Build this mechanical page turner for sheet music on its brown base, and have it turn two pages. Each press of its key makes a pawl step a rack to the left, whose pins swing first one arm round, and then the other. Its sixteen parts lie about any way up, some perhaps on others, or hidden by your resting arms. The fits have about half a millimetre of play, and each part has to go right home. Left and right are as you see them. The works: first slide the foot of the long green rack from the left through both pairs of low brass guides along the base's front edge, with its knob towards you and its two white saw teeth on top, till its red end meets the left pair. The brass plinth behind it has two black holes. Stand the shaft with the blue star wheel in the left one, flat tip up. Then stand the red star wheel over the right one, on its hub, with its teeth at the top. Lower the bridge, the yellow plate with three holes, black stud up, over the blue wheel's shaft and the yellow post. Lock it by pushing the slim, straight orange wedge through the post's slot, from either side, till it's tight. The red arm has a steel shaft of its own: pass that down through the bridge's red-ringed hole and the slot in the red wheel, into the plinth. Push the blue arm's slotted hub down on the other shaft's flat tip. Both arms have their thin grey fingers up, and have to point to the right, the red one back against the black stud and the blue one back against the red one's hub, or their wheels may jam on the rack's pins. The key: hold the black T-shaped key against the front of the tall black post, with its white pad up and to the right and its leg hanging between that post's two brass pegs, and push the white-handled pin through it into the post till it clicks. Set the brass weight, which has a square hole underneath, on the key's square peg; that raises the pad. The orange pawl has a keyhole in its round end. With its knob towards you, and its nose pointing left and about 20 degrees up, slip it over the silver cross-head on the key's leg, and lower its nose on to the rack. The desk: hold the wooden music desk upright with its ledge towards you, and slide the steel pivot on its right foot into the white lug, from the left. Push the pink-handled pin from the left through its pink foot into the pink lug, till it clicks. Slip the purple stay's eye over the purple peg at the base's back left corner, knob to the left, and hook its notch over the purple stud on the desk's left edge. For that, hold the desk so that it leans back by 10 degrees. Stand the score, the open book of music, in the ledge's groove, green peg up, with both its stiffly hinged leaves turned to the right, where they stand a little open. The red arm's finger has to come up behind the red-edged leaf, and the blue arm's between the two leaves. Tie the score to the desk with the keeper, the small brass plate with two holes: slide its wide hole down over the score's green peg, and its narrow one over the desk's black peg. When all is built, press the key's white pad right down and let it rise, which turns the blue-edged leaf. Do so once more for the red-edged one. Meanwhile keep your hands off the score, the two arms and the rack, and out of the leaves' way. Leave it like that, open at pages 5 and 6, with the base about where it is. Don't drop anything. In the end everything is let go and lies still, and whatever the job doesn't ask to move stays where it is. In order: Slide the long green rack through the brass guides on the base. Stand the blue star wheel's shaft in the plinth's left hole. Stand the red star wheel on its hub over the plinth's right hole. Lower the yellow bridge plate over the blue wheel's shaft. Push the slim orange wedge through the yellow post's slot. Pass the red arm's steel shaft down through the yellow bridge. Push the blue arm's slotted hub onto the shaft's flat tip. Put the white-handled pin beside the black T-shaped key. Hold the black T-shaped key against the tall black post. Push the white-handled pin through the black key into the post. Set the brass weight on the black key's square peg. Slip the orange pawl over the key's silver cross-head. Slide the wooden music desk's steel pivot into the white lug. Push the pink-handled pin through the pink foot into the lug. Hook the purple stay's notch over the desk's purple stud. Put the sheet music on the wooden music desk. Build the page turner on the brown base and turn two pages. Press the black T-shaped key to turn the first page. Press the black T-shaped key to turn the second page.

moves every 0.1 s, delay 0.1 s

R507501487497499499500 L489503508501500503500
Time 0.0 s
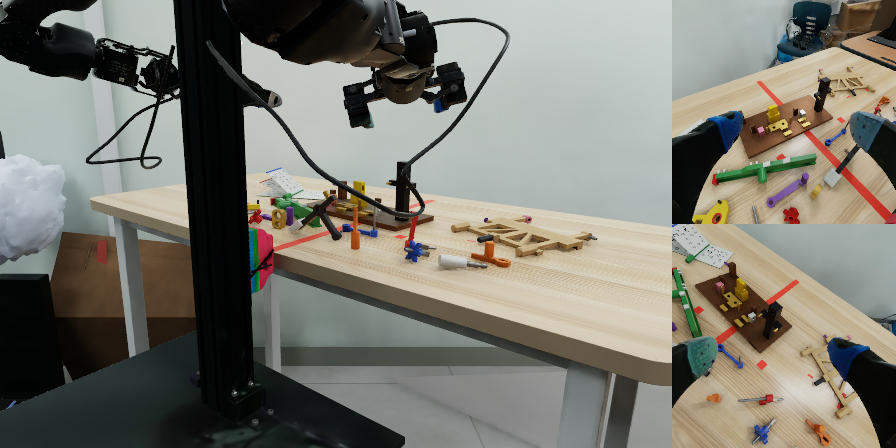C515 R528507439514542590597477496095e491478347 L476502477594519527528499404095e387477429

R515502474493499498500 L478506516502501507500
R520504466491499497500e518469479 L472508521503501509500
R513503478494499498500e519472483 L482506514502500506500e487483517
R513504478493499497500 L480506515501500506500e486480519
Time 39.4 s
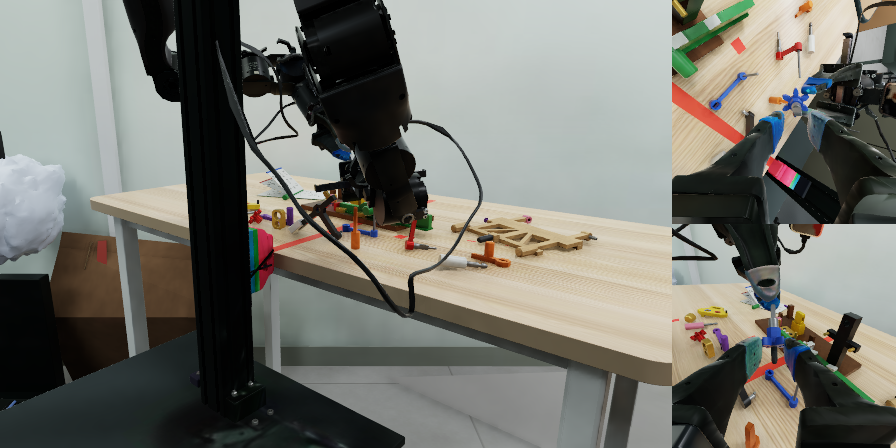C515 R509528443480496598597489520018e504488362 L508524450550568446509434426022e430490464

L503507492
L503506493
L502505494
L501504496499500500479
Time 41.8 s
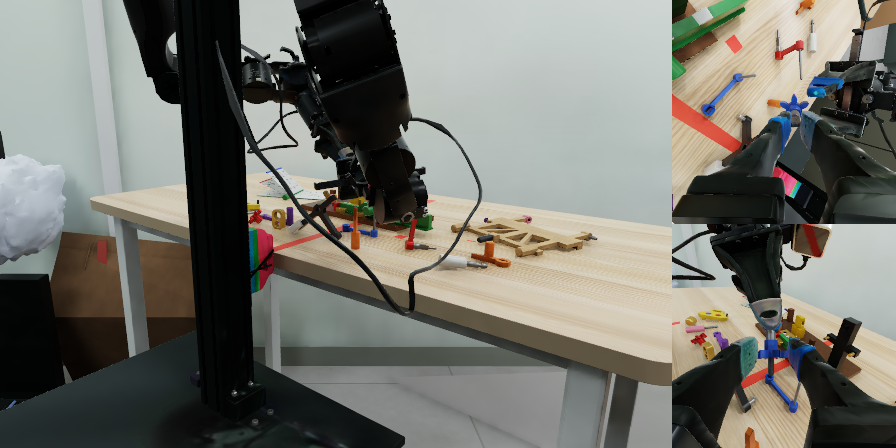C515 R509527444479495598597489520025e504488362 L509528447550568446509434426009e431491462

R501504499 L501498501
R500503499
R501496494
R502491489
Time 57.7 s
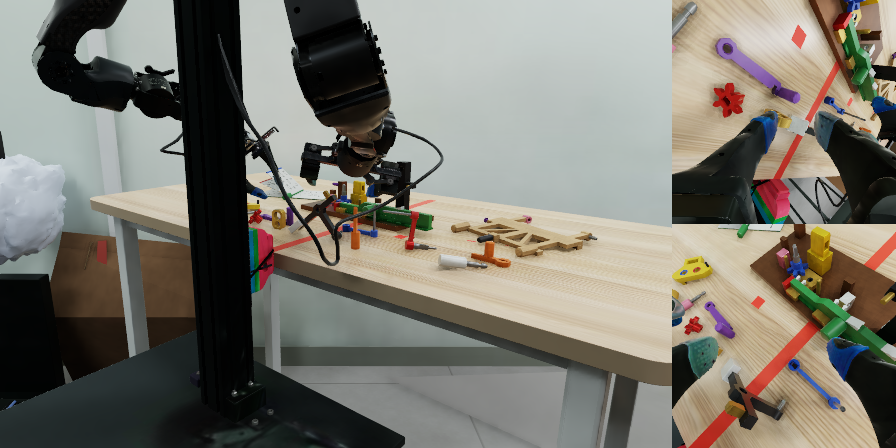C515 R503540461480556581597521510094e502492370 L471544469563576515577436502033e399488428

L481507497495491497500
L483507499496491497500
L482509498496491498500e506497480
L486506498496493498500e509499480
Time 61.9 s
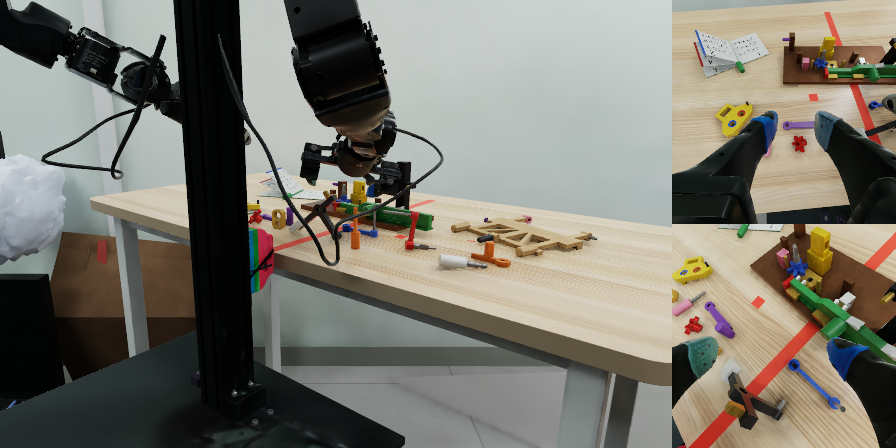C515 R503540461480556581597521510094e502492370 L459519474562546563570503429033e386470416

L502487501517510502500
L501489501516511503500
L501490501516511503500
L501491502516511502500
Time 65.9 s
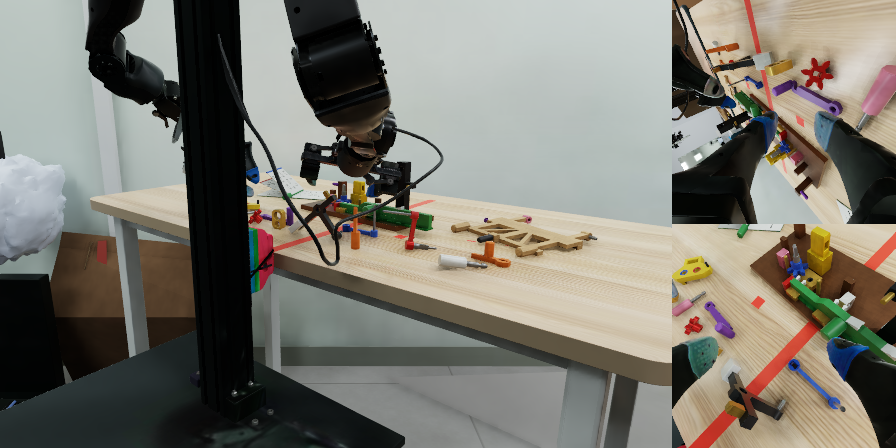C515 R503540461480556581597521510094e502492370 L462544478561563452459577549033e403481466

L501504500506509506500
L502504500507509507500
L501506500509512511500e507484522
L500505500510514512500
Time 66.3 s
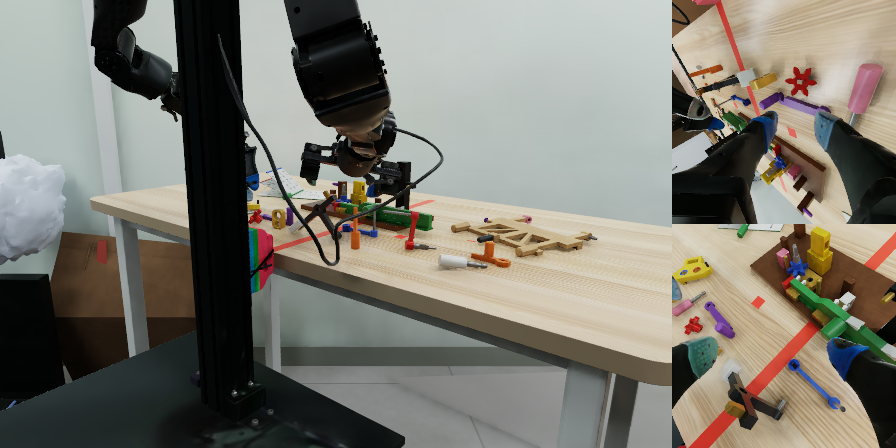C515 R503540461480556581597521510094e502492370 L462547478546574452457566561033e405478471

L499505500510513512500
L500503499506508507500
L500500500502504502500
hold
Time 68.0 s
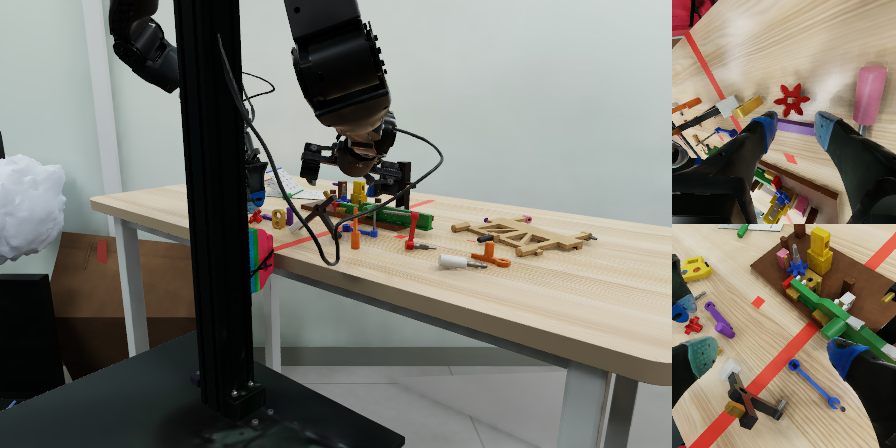C515 R503540461480556581597521510094e502492370 L464554475529584455458554573033e412474478

L501501500501500499467
L501501500501500499467
L500501500500500500481
L499501500500500501483
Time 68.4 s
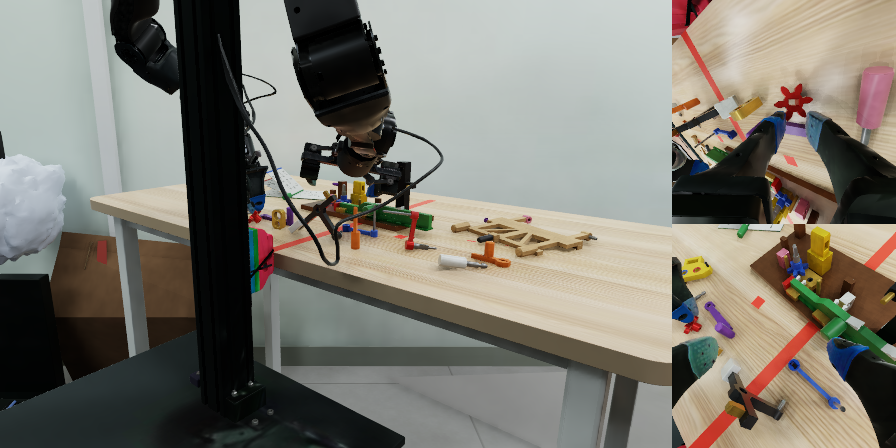C515 R503540461480556581597521510094e502492369 L464555474530584455459554574018e412474478

L500500499500500500483
L500500500500500500483
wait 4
R512485493496505504500 L503486503
R525469485492511509500 L506473506
R531464486492512508500 L511473508500496496490
R527469488492510507500 L515480506499491493490
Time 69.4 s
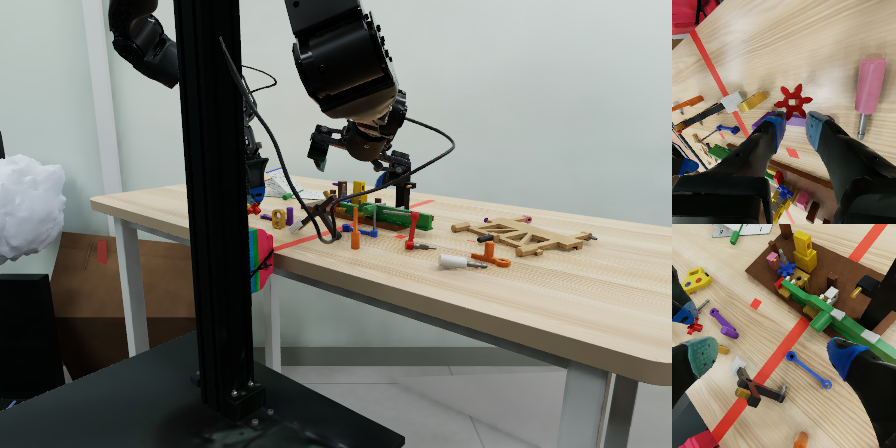C515 R510531458483562577595531496094e504490367 L466548476530584456457554573018e410472479

R520477492495508505500 L511488504499492495490
R523480495494509506500 L508492502499489494490
R526480496491511509500 L506495501498484491490
R532481503491513508500 L503497500497483491490
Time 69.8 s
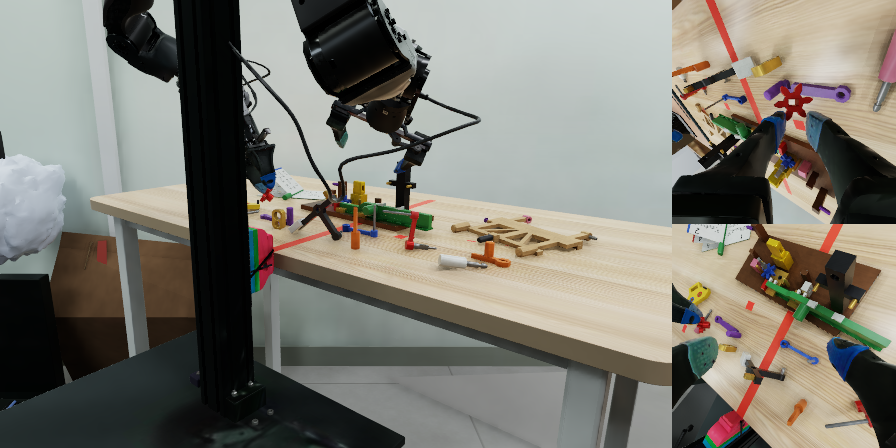C515 R516524454484568572590540482094e507489366 L470545478544581461452558566018e407470479

R530487508491513508500 L504497500497483491490
R527497515491513510500 L506496500496483491490
R526503521492513511500 L505496500496482492490
R523510525492512510500 L505496501496483493490
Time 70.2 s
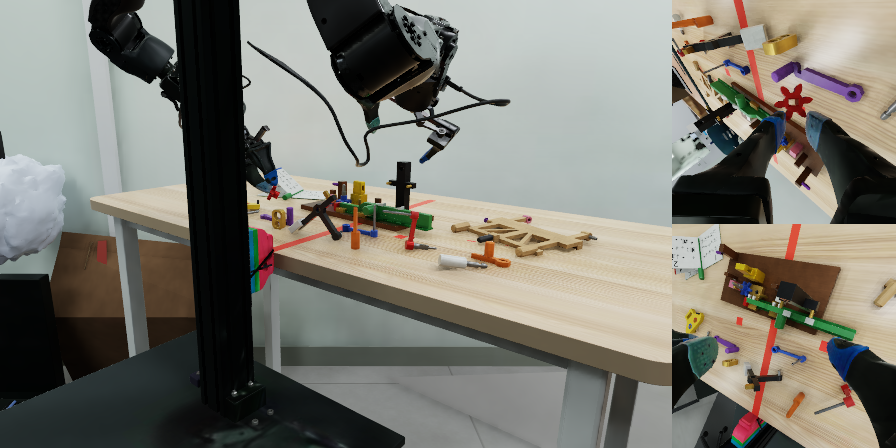C515 R530521459489576564577547457094e513490377 L473543479564572473444568548018e402470475

R519515527491511510500 L505497500495485493490
R512512520493508507500 L504498500497489495490
R512513520494507506500 L504497500496488495490
R514517524493508507500 L507495502495484492490
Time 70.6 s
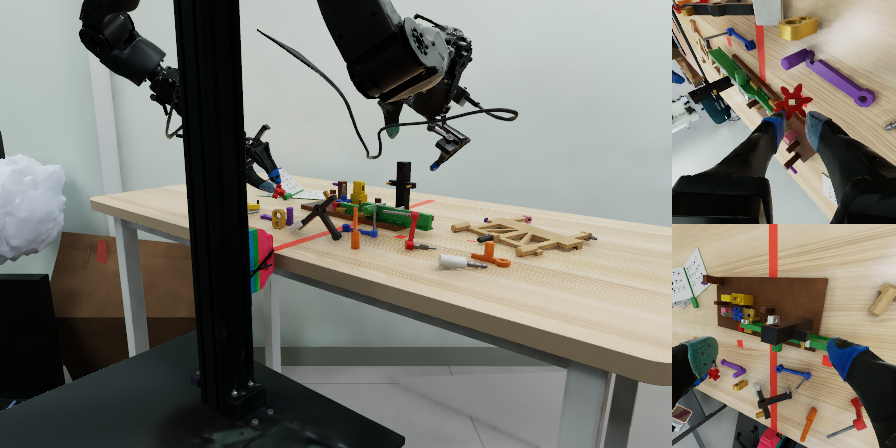C515 R536526468487581557565550443094e517489391 L475542480574565483442574533018e399471473

R512516523494508507500 L507496502494483492490
R510512518496506505500 L508497500493483493490
R505508508497503502500 L510496500492483493490
R501503503 L510496500491483493490
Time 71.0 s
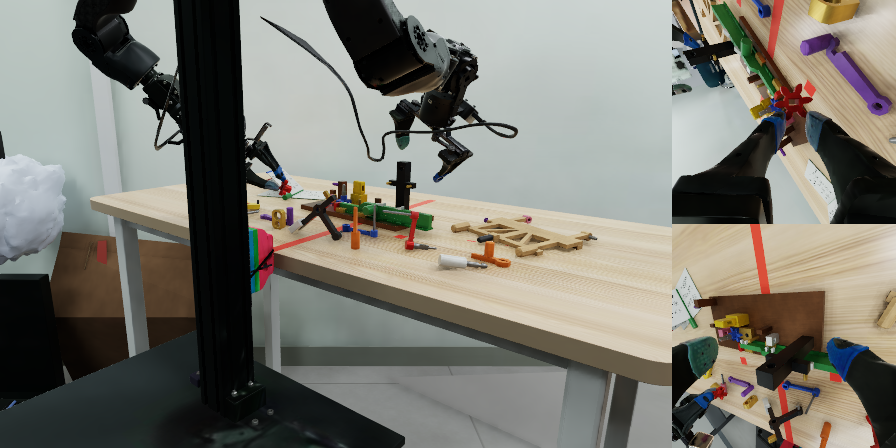C515 R540531475486584553556551435094e518487400 L477542482581558496443581514018e398472471

L510496501491483493490
L510496501491484493490
L510496501490484493490
L510497502490484493490
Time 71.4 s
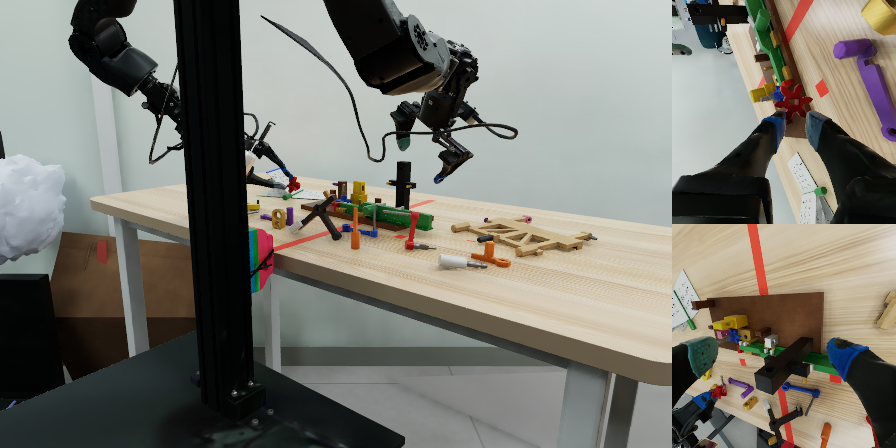C515 R540531475486584553556550434094e518486401 L480541483585552509449586491018e398476468

L511497501489484493490
L512497502489484493490
L512497503488484493490
L512497503488484493490
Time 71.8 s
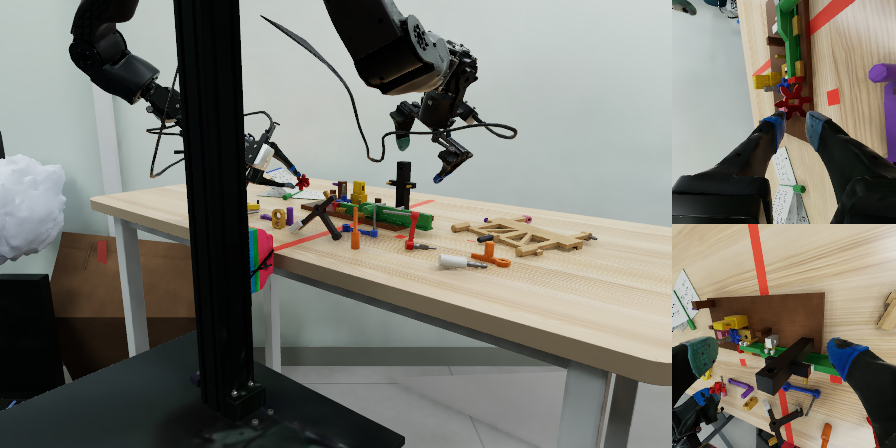C515 R540531475486584553556550435094e518486401 L484540483586547521461586467018e399480464

L511497503488485494490
L512497502487485494490
L512498503487485494490
L512499502487486495490
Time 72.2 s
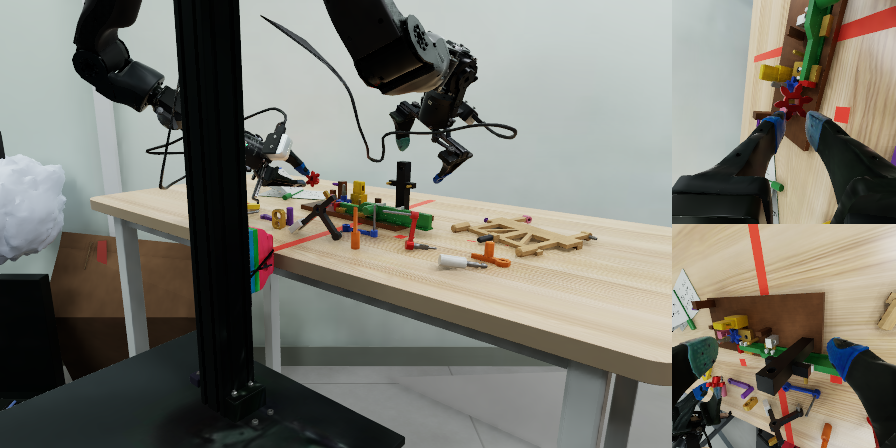C515 R540531475486584553556550435094e518486401 L490539485584544533480580443018e402485460

L511500503487485495490
L512499504487485495490
L512500503486485496490
L510500504486485496490
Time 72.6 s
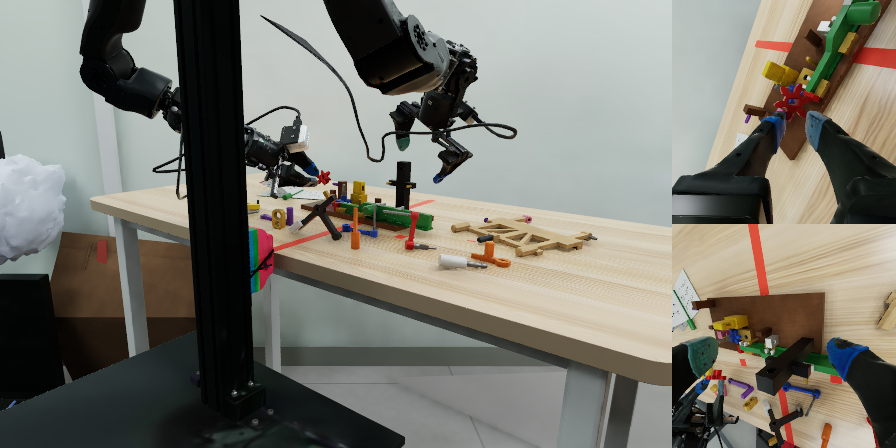C515 R540531475486584553556550435094e518486401 L494540486579546540496570428018e406488457

L511499504487485496490
L510500504487485497490
L510500504486485498490
L510501505486485499490
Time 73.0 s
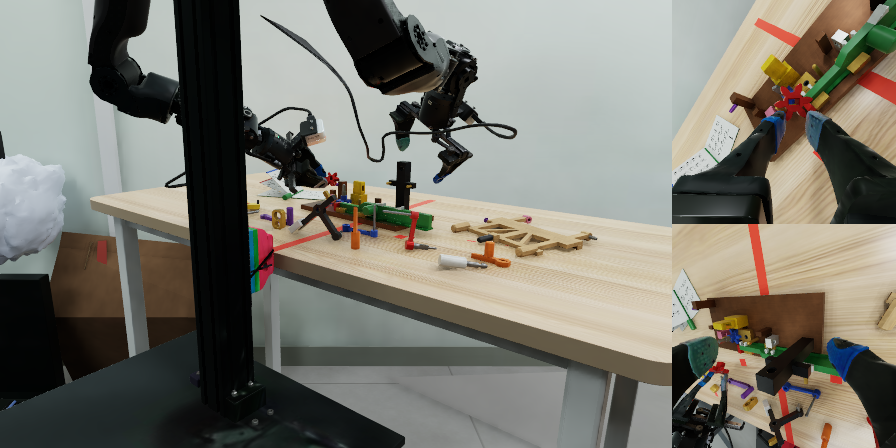C515 R540531475486584553556550435094e518486401 L498541486570554546516551416018e412492453

L511499505487485499490
L510499505486485499490
L508500505486485500490
L508500506486485500490
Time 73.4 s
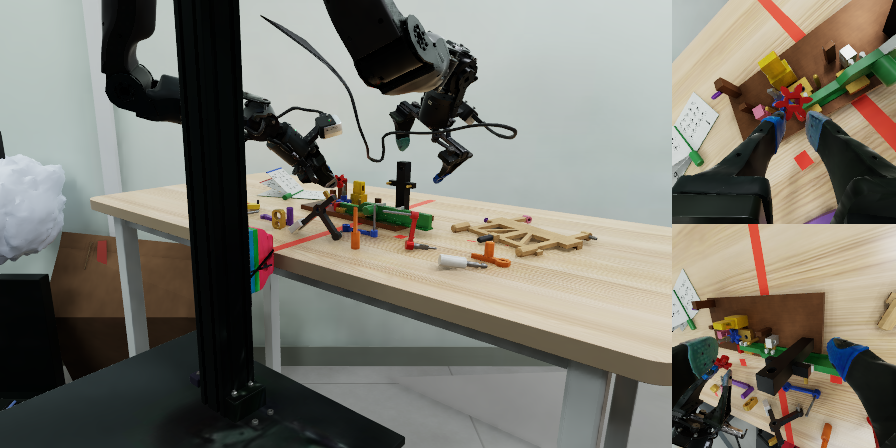C515 R540531475486584553556550435094e518486401 L502542487561564547533534412018e419495450

L507502504486486501490
L507502505486486502490
L506502505485486503490
L506501504485487503490
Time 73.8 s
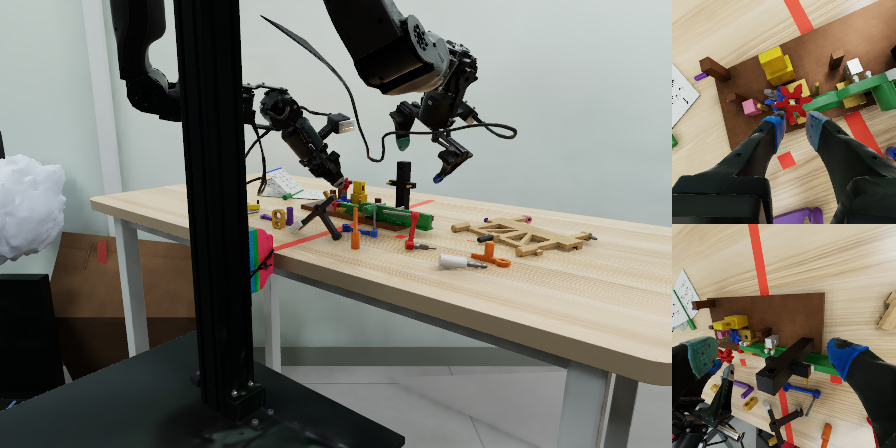C515 R540531475486584553556550435094e518486401 L505543487550575543548517414018e427496449

L505502504484487503490
L505502504484487504490
L505503504490491503490
L505504503496496500490
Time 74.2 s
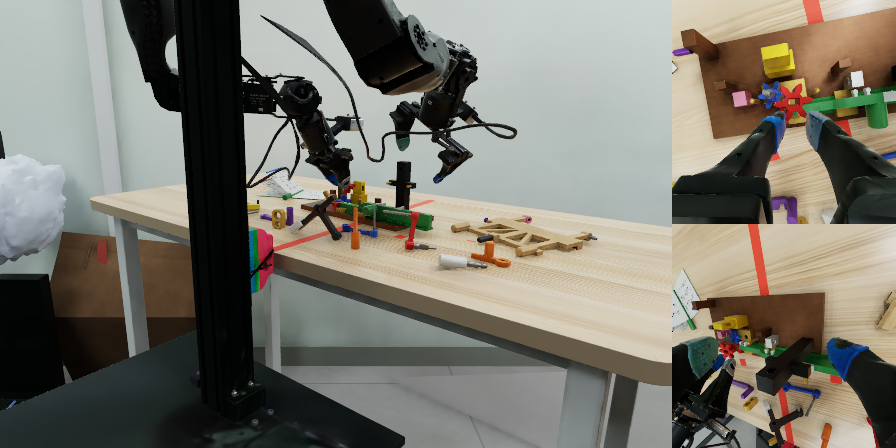C515 R540531475486584553556550435094e518486401 L506544488541584535559505420018e434496450

L503508501497498500490e503497509
L503507502498498500490e503496511
L503505505500498501490
L501505503
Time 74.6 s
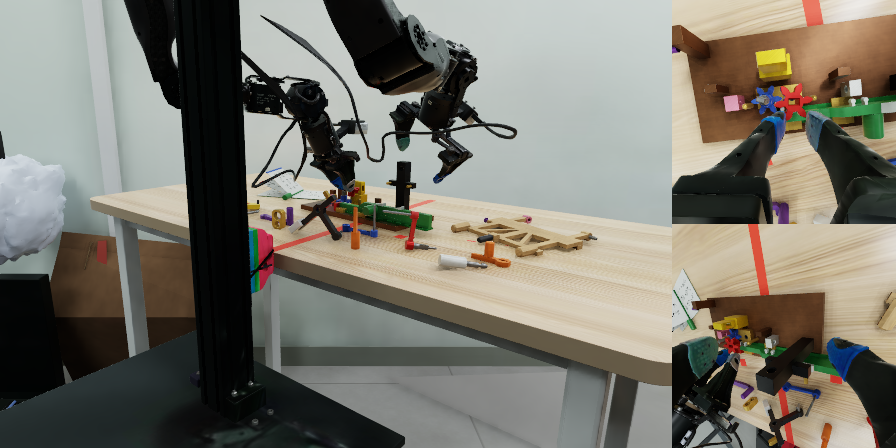C515 R540531475486584553556550435094e518486401 L508546488539586532562502421018e437495453

L501502502
hold
L501499501
hold
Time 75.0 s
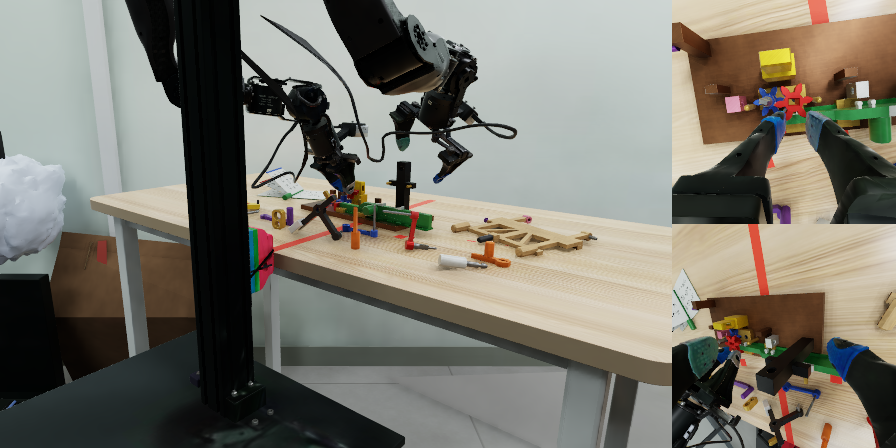C515 R540531475486584553556550435094e518486401 L508547489538586533562502422018e438494453

hold
L501502501498502498490
L500504502496505497490
L498506503496507497490
L496507505497506497490
L497507502496507497490
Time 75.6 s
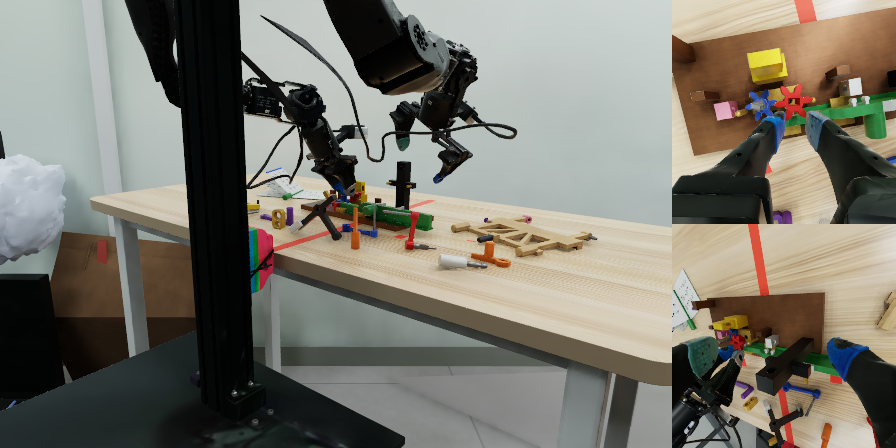C515 R540531475486584553556550435094e518486401 L509549488546586523555494417018e436494455

L497507502496507497490e495496511
L498504502497504499490e496497509
L497502503
hold
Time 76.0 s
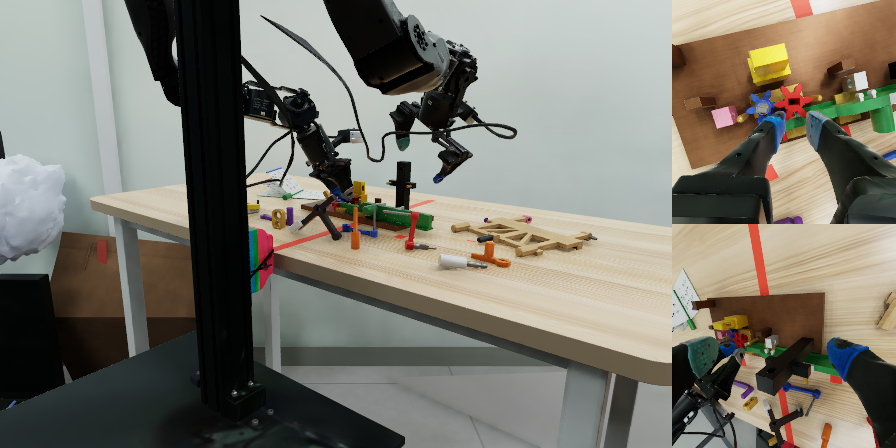C515 R540531475486584553556550435094e518486401 L509550489549585518550489414018e435493458

hold
hold
L500500498
L501500497500501499490
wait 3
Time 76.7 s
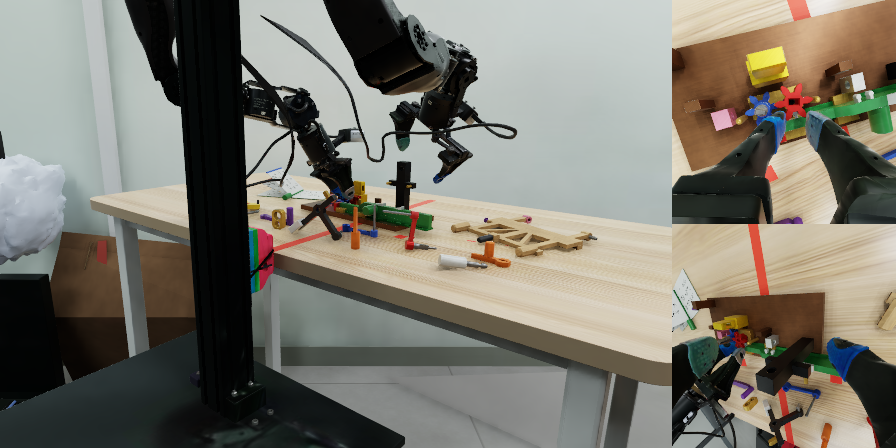C515 R540531475486584553556550435094e518486401 L509550489550585517549489414018e435493458

hold
L499503501
L498505501
L498504501
L499502500
hold
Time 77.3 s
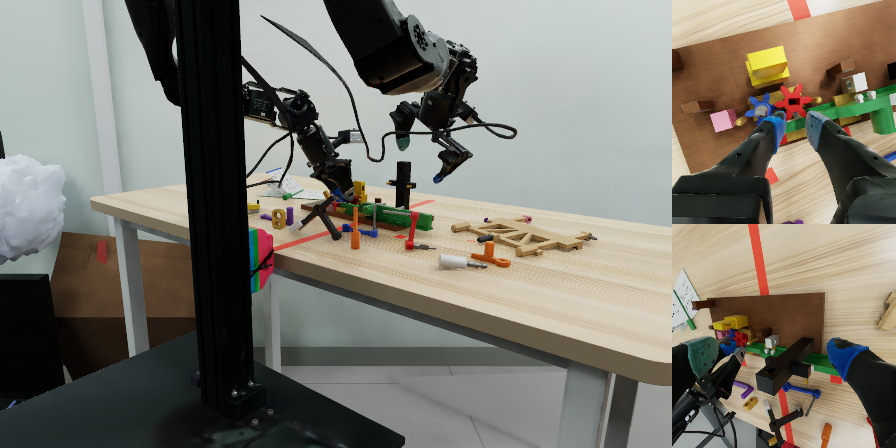C515 R540531475486584553556550435094e518486401 L509551489550585517549489414018e435493458

hold
L500500500500499499514
hold
hold
L497501502501500501493
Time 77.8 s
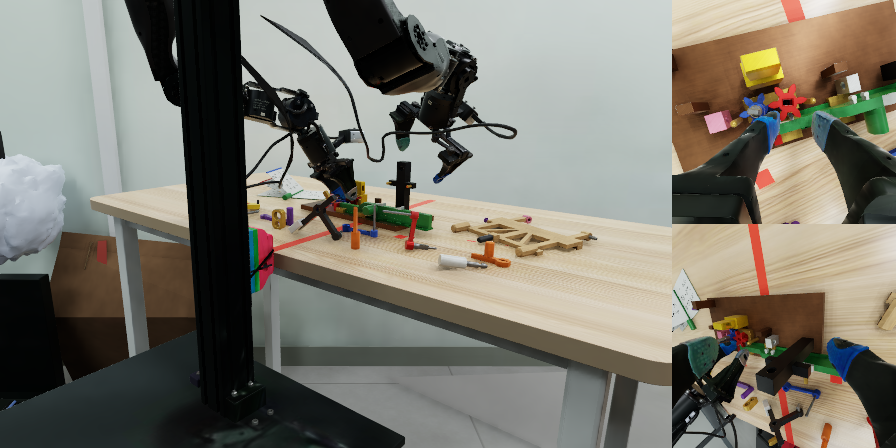C515 R540531475486584553556550435094e518486401 L510551488552584516548487413030e435493458

L497501502501500501492
L498501502500499500495
hold
hold
